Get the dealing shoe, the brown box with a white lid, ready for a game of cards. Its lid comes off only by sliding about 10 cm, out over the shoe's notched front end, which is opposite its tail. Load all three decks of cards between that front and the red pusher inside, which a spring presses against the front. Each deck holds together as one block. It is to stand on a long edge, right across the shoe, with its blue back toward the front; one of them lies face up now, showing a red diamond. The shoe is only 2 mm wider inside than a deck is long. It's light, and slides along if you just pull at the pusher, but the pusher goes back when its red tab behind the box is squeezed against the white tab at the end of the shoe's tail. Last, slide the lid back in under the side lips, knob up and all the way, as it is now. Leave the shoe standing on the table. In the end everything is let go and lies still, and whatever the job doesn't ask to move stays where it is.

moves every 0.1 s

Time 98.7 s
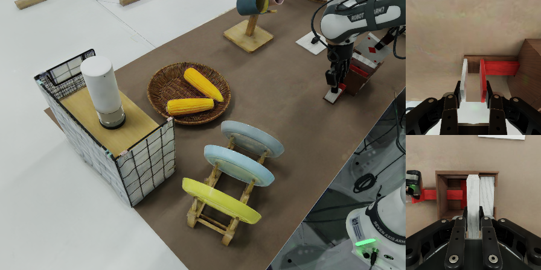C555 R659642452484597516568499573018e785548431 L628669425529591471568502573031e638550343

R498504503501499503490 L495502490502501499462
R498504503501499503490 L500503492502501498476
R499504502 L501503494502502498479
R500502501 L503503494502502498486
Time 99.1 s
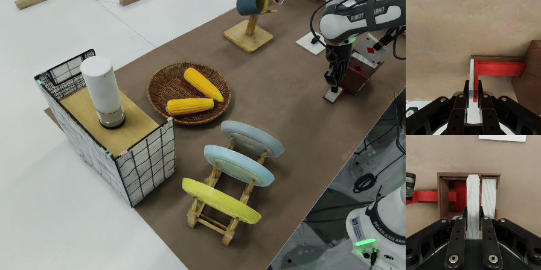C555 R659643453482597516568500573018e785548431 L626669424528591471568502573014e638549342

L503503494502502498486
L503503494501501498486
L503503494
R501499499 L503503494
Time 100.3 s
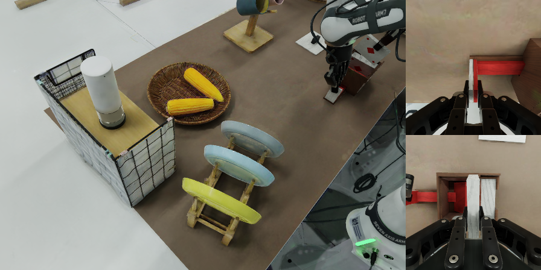C555 R659643453481597517568500574018e786548431 L626669424529592473569499573014e638549341

L502503496
L502503496
R500504501499501500490 L502503496
R500507501 L502503496
R500510501 L502503496
R499512500 L502503496
R498513499 L502503496
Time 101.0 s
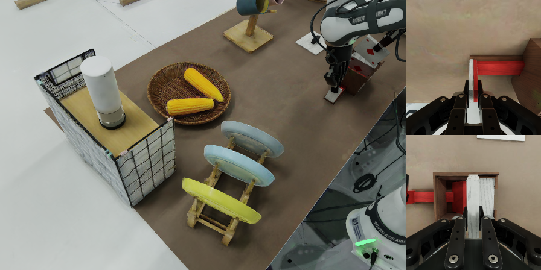C555 R660645453481597517568500573018e786548431 L626669424529592473569499572014e638549341

R497513498 L502503496
R498512495 L502503496
R499511493 L502503496
R500509491498502499490 L502503496
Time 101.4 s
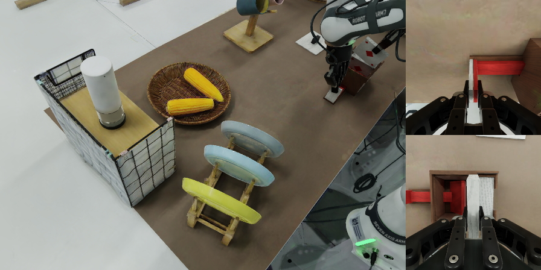C555 R661647454481597517568500574018e786548431 L626669424529592473569499572014e638549341

R500507491498504499490 L502503496
R498506492496504497490 L502503496
R497506494494505495490 L502503496
R496507495492504493490 L502503496
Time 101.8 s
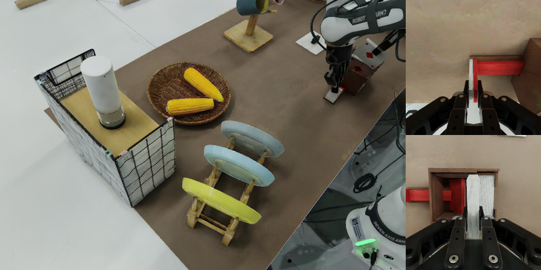C555 R661648453483597517568499573018e785548431 L626669424529592473569499572014e638549340

R495506496491504492490 L502503496
R495506496491503493490 L502503496
R495505495493503494490 L502503496
R496503495494502495490 L502503496
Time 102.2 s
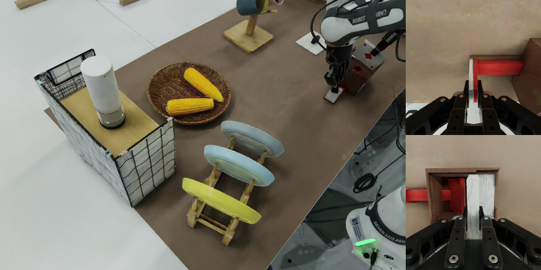C555 R661650453486598514569500572018e782547433 L626669424529592473569499572014e638549340

R496502495495502496490 L502503496
R497501495495501497490 L502503496
R497500495496501497490 L502503496
R497500495496501497490 L502503496
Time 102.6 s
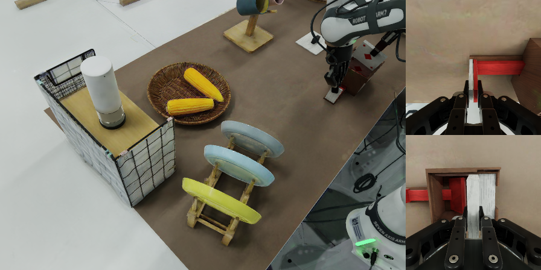C555 R660650453488599512570500571018e781546434 L627669423529592473569499572014e638549340

R498500496497500498490 L501503497
R498501497 L501503497
R500501498 L501503497
L501503497
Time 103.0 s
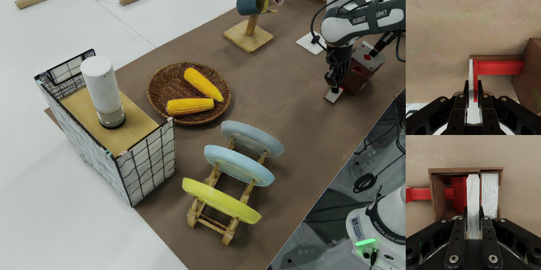C555 R659650452490599509570501571018e779546435 L627669423529592473569499572014e638549340

L501503497
R502500500 L501503497
R502500500 L501503497
L501503497
R502500500 L501503497
R502500500 L501503497
L501503497
L501503497
R502502499 L501503497
R503504498 L501503497
R503507498 L501503497
R504509498500501499490 L501503497
R504511498 L501503497
R504512498499502498490 L501503497
R503514499497502496490 L501503497
R501515500495502494490 L501503497
R499516501493501492490 L501503497
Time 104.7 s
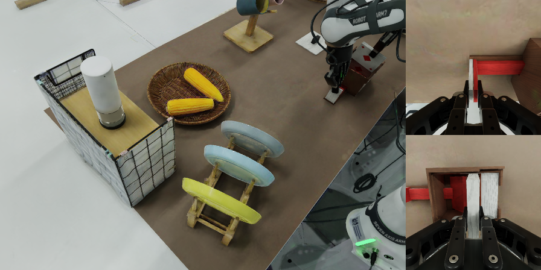C555 R660651452491599508571501571018e777546436 L627669423529592473569499572014e638549340

R497515502492499491490 L501503498
R495515503492498492490 L501503498
R494517503493497493490 L501503498
R494519503495498495490 L501503498
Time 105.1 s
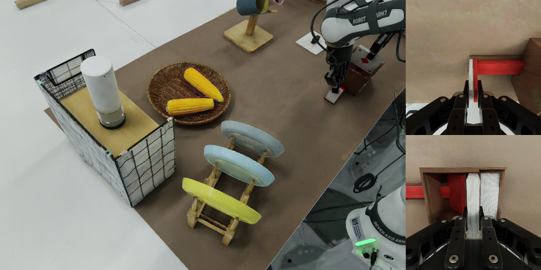C555 R660655453497600502570501572018e772545440 L627669423529592473569499572014e638549340

R493520502497498497490 L501503498
R493520502 L501503498
R494520502 L501503498
R492517501 L500503498
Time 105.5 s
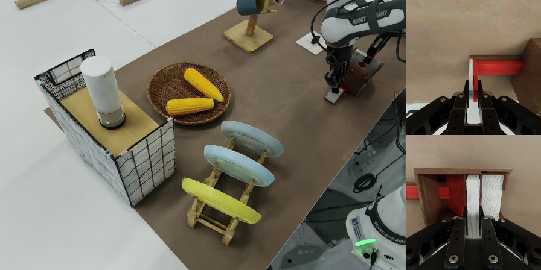C555 R660659453500600499569501572018e768545442 L627669423530592473570499572014e638549340

R491514500 L500503498
R490511499 L500503498
R488508497 L500503498
R488506497 L500503498
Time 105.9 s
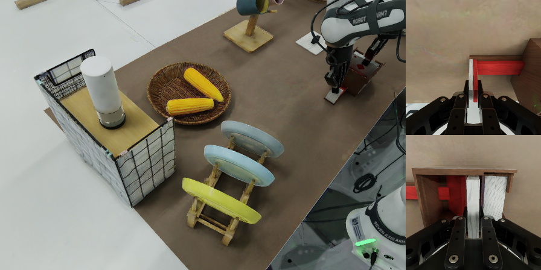C555 R659661452501600498569501573018e767545443 L627669423530592473570499572014e638549340

R488505497 L500503498
R489506498 L500503498
R490507499 L500503498
R490511500 L500503498
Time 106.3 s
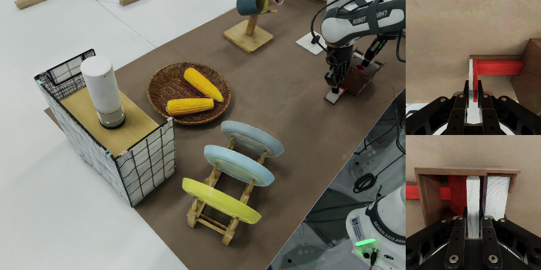C555 R659661452501600498568501573018e766545444 L627669423530592473570498572014e638549340

R491514501 L500503498
R491514501 L500503498
R492515502502501502490 L500503498
R492516502503501502490 L500503498
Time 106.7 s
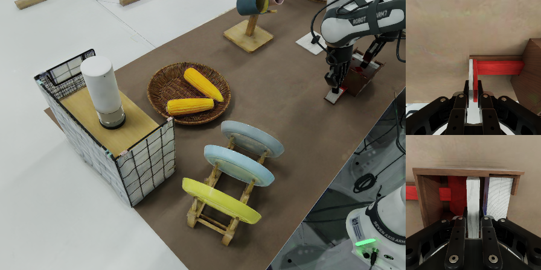C555 R658663452501600498568501574018e765545445 L627669423530592473570498572014e638549340

R492515502503501502490 L500503498
R492516502503501502490 L500503498
R491516502503501502490 L500503498
R491513502503501503490 L500503498
